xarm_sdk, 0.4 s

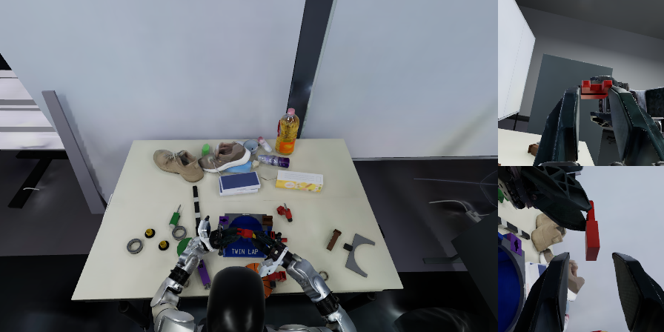R 283 -35 227, 53 85 4, 18 -16 97, 32. L 288 22 230, 11 -80 59, -98 1 19, 21. Camera -84 -17 987, 66 2 -75, 7 -100 3
right.set_servo_cartesian([283.0, -35.4, 226.9, 87.5, -13.5, 148.9])
right.set_gripper_position(319)
left.set_servo_cartesian([288.5, 22.2, 229.9, 17.9, -52.0, 75.2])
left.set_gripper_position(212)

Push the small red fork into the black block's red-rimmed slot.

right.set_servo_cartesian([289.2, -24.9, 225.8, 87.7, -13.7, 148.7])
right.set_gripper_position(312)
left.set_servo_cartesian([288.5, 22.1, 229.9, 17.8, -52.0, 75.3])
left.set_gripper_position(0)
